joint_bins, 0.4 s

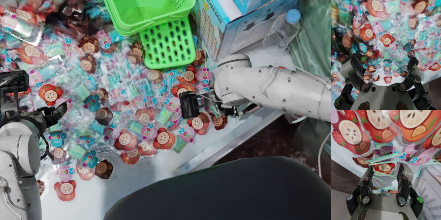R joints -27 -52 -7 -78 -48 -26 54, 381 -211 14, 5 0 -100, 99 -10 5, 69. L joints 82 -78 -84 -106 76 -1 -70, 454 246 166, 55 -9 -83, -15 -99 0, 120. Camera 181 8 1123, 19 -5 -98, -27 -96 0

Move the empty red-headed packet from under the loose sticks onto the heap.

127 127 128 130 127 128 126 148 128 128 128 128 128 128 128 255
